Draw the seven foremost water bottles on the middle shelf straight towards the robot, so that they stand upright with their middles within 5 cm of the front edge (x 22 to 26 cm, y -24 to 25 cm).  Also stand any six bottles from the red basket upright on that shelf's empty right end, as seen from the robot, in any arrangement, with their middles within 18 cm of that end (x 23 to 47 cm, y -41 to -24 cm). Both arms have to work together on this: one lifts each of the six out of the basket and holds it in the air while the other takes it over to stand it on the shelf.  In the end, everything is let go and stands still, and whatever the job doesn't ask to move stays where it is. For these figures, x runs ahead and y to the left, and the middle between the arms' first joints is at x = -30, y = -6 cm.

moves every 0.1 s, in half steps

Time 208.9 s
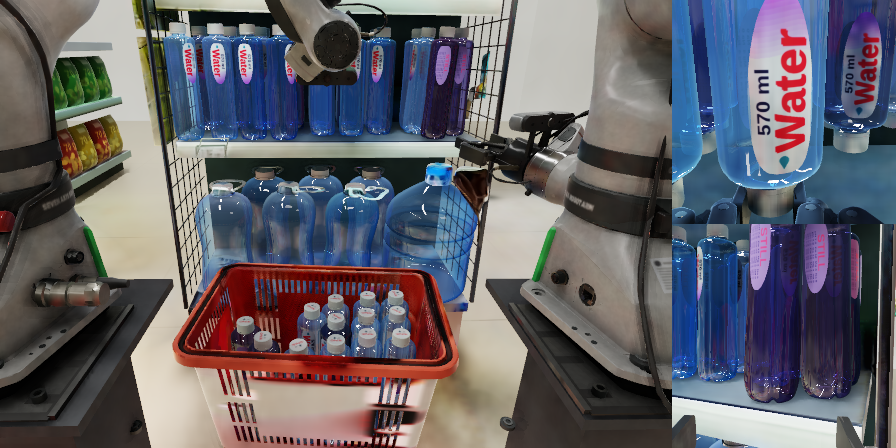C523 R572545472458489590591500542089e660466356 L493491508490490599400500490030e425416396

L497490500
L500492500
L500496500
hold
hold
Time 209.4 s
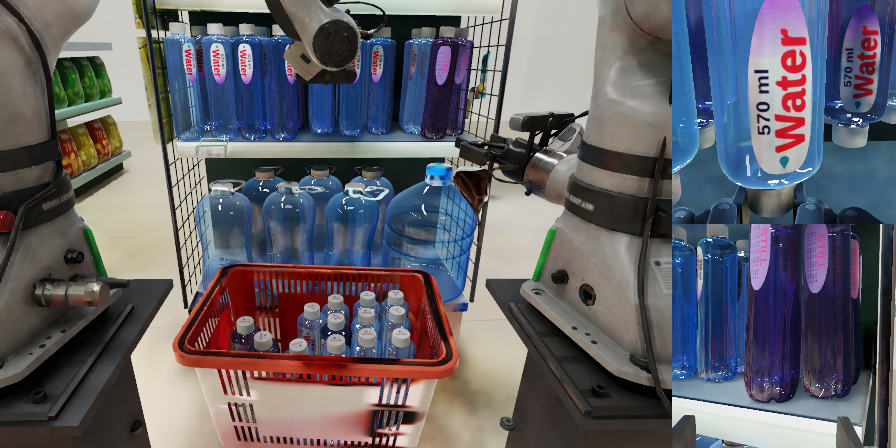C523 R572545472458489590591500542089e660466356 L493490508490489599400500490030e425415395

hold
L500496500
L501494502
L503494500
L503494500
L501496502
hold
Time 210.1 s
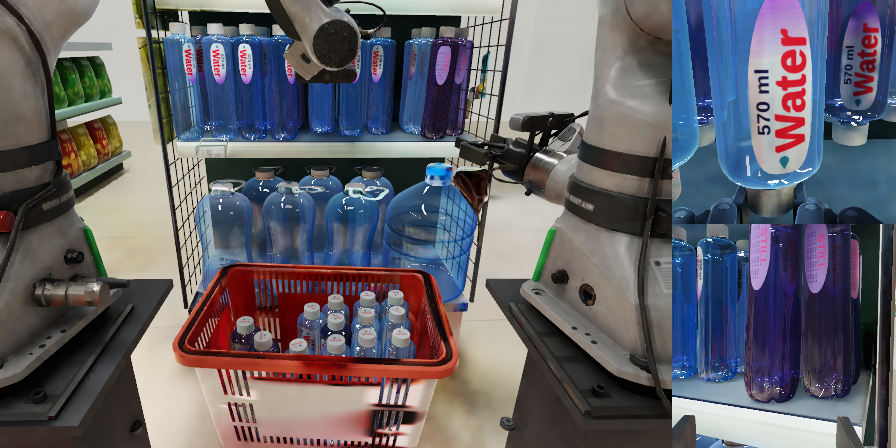C523 R572545472458489590591500542089e660466356 L493490508490489599400500490030e425415394

L499498490
L499498480
L494498455
L488498432
L487498431
L487494438
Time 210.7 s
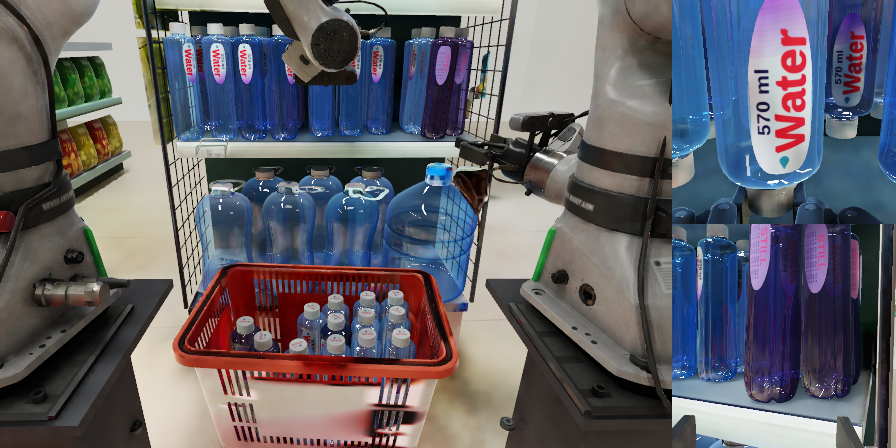C523 R572545472458489590591500542089e660466356 L493491502491489599400500491030e426413391

L488490461
L488490479
L489502493
L492516499
L494522502
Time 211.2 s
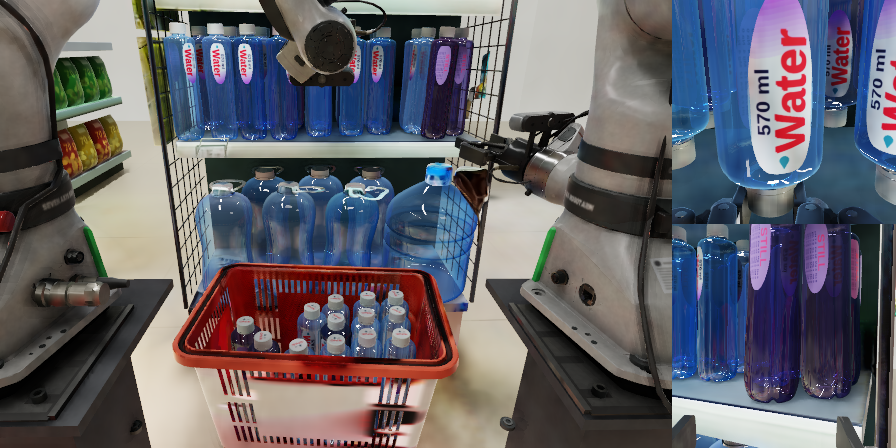C523 R572545472458489590591500542089e660466356 L491490496491488599400499491030e427411386

L497526503
L502524506
L505520506
L506516508499498498516
L509514508499500498516
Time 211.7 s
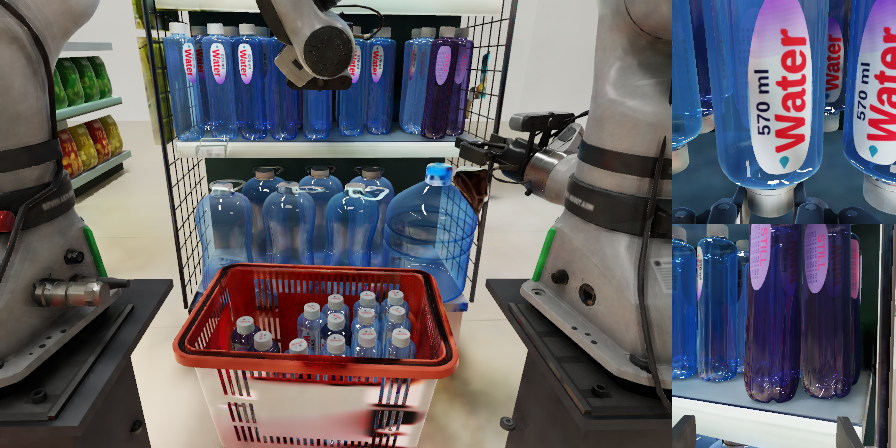C523 R572545472458489590591500542089e660466356 L490491496490488599400500490030e427412387

L509506508499500498516
L511506507496500498508
L511512491493500498500
L509516477494500499500
L515520440492500499500
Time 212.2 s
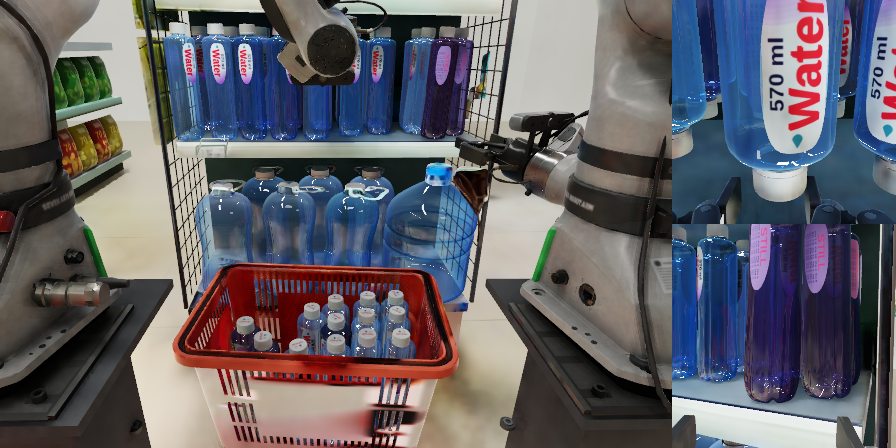C523 R572545472458489590591500542089e660466356 L492488495490485598400501490045e428411386

L517522408492498499500e528482440
L551522405493498501500
L586518413496496501500
L610522442496494501500
L623524470493492501500
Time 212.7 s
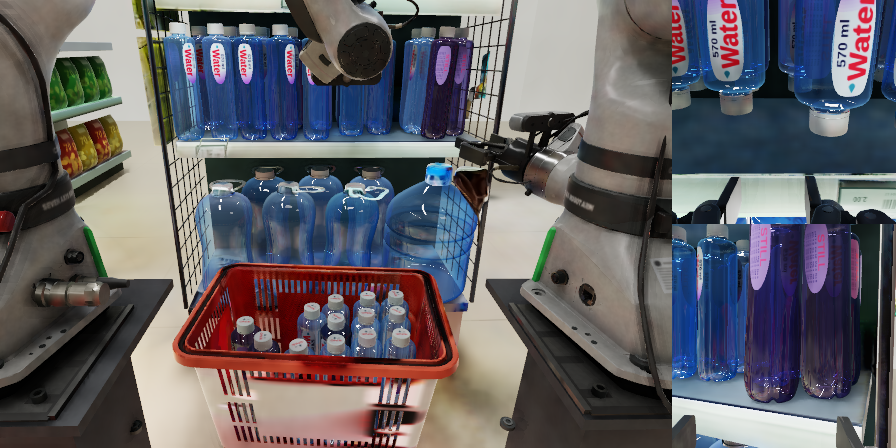C523 R572545472458489590591500542089e660466356 L505485479491481598400502492045e433411384

L588546512486490502500e539560600
L544562547481488503500
L512566552481488503500
L500560541484490506500
L506552523487494506500
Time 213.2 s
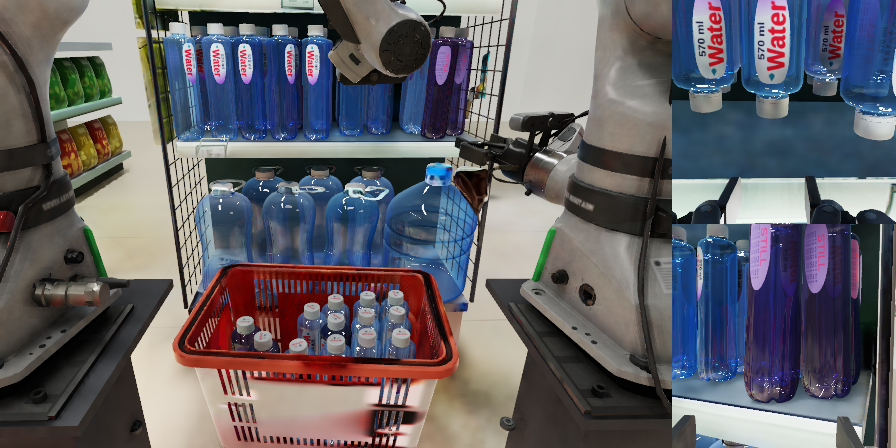C523 R572545472458489590591500542089e660466356 L512486483487484598401503487045e436416392

L510546512488498505500
L512542508489498506500
L512540508489498506500
L509538508491498505500
L506530508491498502500
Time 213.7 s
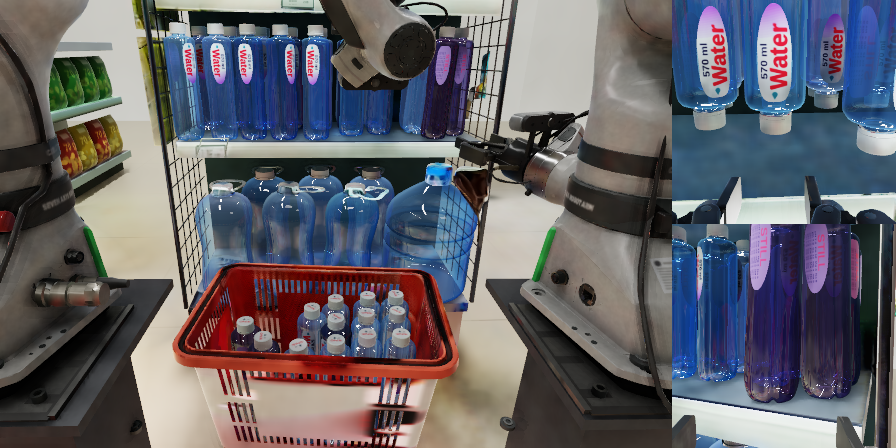C523 R572545472458489590591500542089e660466356 L513490483487487598401500487045e437418395

L502518506
L501506504
hold
L499492498
L499492496
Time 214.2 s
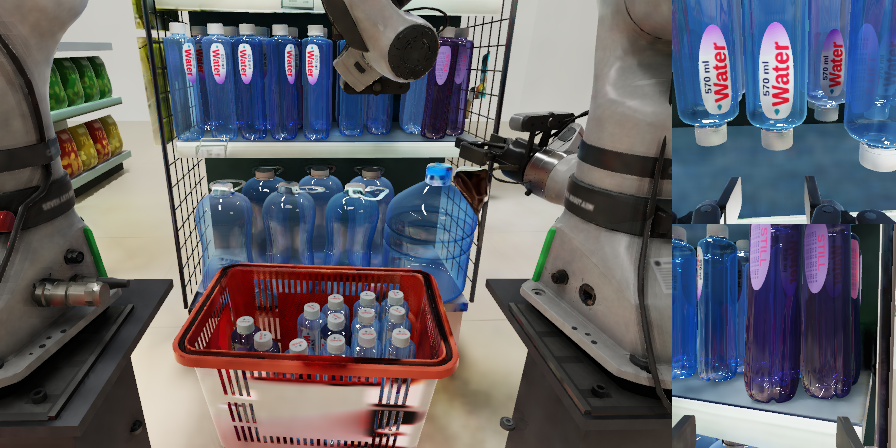C523 R572545472458489590591500542089e660466356 L514492484486489598401500486045e437419397

L499494496
L499494496
L499494496
L499494496
L499494496
L499494496
L497496497
L497498497
L496500498
L495504509
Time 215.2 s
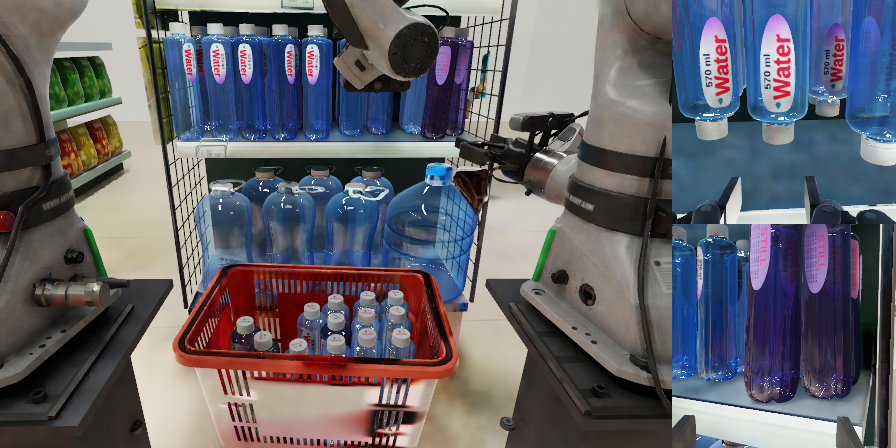C523 R572545472458489590591500542089e660466356 L514491484486488598401500486045e437419396

L494504521
L489504553
L487504584
L486502605
L488504614
L493508604
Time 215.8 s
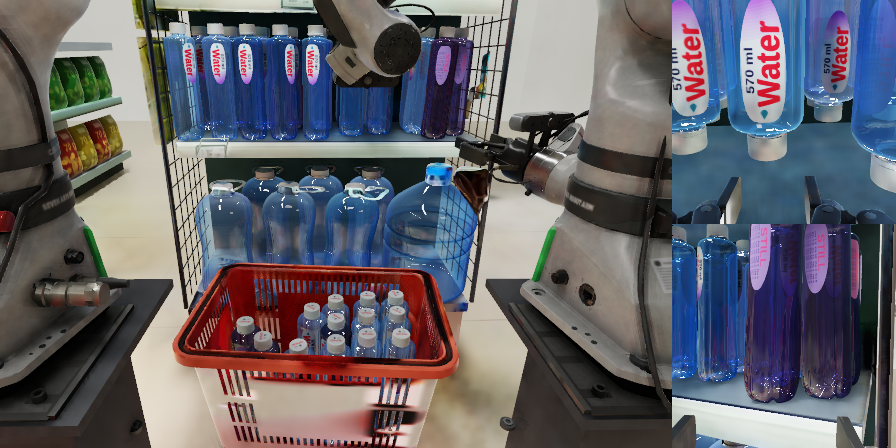C523 R572545472458489590591500542089e660466356 L510490497486487598401500486045e435419398

L499514592
L505520574e502528537
L506524560e505526535
L510530544
L513538528
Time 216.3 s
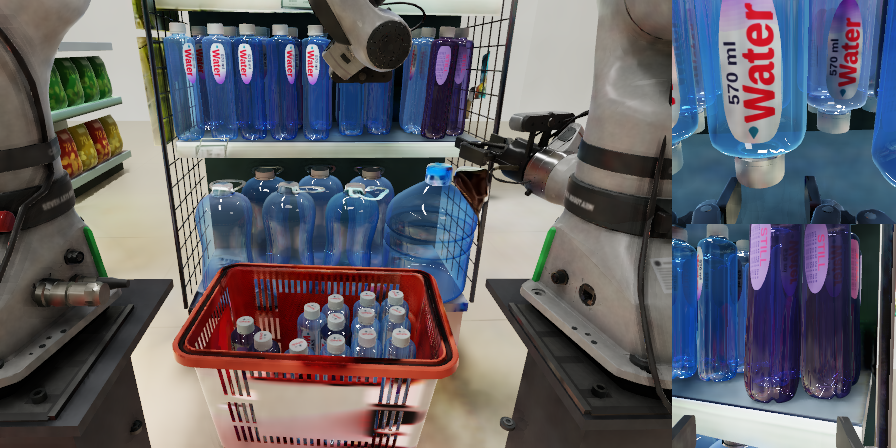C523 R572545472458489590591500542089e660466356 L508489506486487598401500486045e434421400

L514538523
L511536519
L509528521
L508524519
L510520518500500500460
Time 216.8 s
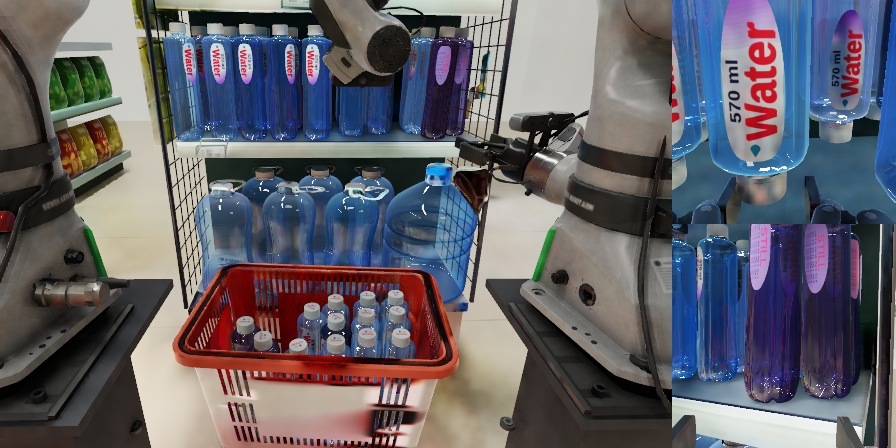C523 R572545472458489590591500542089e660466356 L509491506486488598401500486045e434422402

L510520518500500500460
L507510515499500498460
L502498512499498498469
L501494507499498498470
L500492503499500498471
